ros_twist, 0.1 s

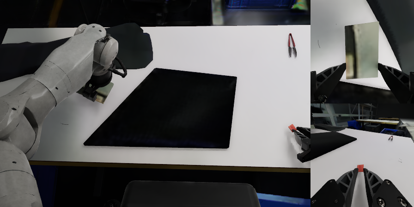R 404 -333 30, 75 43 -50, 50 -87 -1, 16. L 539 269 49, 14 18 -97, 91 -41 5, 77. Camera 5 8 868, 51 8 -86, 5 -100 -7

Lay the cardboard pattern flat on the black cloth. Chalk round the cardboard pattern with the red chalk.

right_twist: {linear: {x: 0.000, y: 0.000, z: 0.000}, angular: {x: 0.00, y: 0.00, z: 0.00}}
right_gripper: {position: 0.000}
left_twist: {linear: {x: -0.002, y: -0.366, z: 0.019}, angular: {x: 0.12, y: -0.16, z: -2.04}}
left_gripper: {position: 0.060}
